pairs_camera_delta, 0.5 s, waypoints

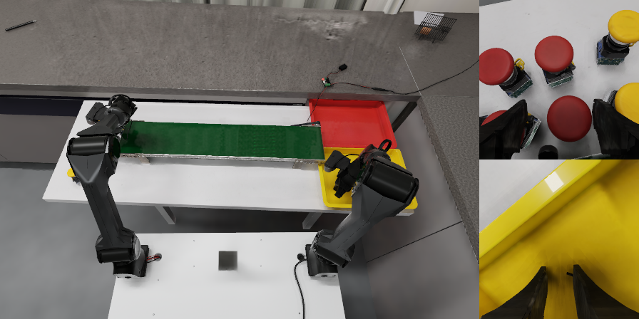R 354 92 959, -12 43 89, 60 -69 41, 22. L -482 -97 993, -60 29 75, 24 -83 51, 52. Camera 896, 0 -50 -87

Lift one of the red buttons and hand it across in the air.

R: position x=+0 y=+0 z=+0 grip=-1 | L: position x=+4 y=-1 z=+9 rotation rx=-0.3 ry=+0.6 rz=+0.2 grip=-1
